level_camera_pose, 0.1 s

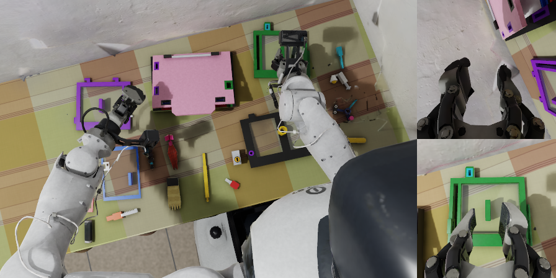R 218 1104 347, -2 64 77, 100 3 0, 35. L -207 1034 205, 43 45 78, -37 88 -30, 37. Camera 1185, -1 100 8, 100 1 0
R554776337498564577600503500035 L448759301543545578463588470037

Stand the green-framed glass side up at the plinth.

R554776337498564577600503500034 L451769291550535580489593466036
